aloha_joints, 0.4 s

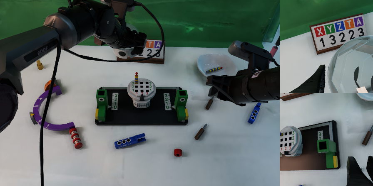R joints 14 93 -56 25 20 2, 397 -166 120, 55 28 -79, -3 -94 -35, 20. L joints -25 125 -109 4 34 -7, 551 63 144, 64 -24 -73, -34 -94 1, 80. Camera 17 30 537, 67 -1 -75, 1 -100 3
[-0.429, 2.188, -1.897, 0.070, 0.602, -0.124, 0.80, 0.249, 1.618, -0.969, 0.438, 0.345, 0.027, 0.20]

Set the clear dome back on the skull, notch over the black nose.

[-0.534, 2.088, -1.750, 0.057, 0.655, -0.106, 0.68, 0.249, 1.618, -0.969, 0.438, 0.345, 0.027, 0.21]
